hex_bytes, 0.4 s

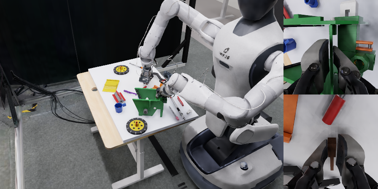R 38 952 1310, 1 100 -1, -95 1 31, 11. L 102 851 1041, -37 76 54, 87 48 -8, 4. Camera 971, 0 63 78, 100 0 0

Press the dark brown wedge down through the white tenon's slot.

9237125F784AACC7B9FFF800800800800800800FFF
